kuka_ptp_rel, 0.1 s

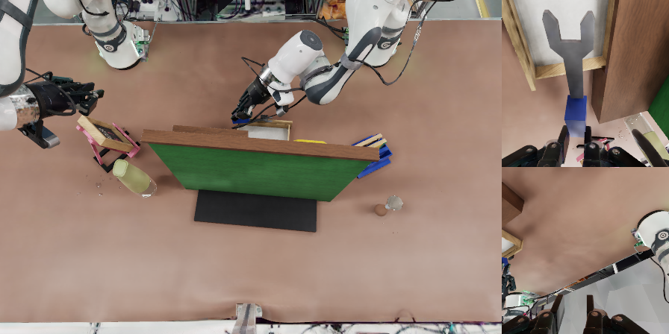R joints -119 -28 106 -90 40 53 29, 426 -383 395, -64 35 -68, -57 -81 13, 26. L joints -17 25 -35 -132 22 191 -147, 367 -37 155, 19 -61 -77, 95 -8 30, 17. Camera 870 30 1042, -34 -1 -94, 0 100 -2

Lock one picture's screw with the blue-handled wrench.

L: PTP_REL {A1 4.29, A2 3.08, A3 -2.92, A4 -0.87, A5 0.96, A6 0.16, A7 -0.53}
L: GRIP(0.4)
